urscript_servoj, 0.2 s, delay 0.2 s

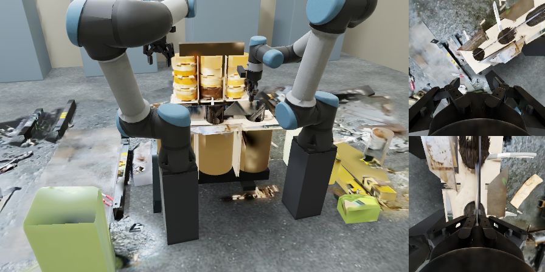R joints -171 -102 139 -132 -92 -73, 323 -132 119, 10 -1 -99, 98 -14 11, 3. L joints -203 -117 116 -89 -89 17, 331 321 316, 2 0 -100, -64 -77 -1, 85. Camera -962 444 653, 85 -22 -48, -25 -97 0
servoj([-2.9863, -1.7883, 2.4273, -2.3098, -1.5997, -1.2725]) # right
rq_move(246) # right
servoj([-3.5411, -2.0476, 2.0173, -1.5581, -1.5595, 0.2968]) # left
rq_move(0) # left

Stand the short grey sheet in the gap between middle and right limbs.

servoj([-3.0096, -1.7943, 2.4411, -2.3090, -1.5938, -1.2953]) # right
rq_move(254) # right
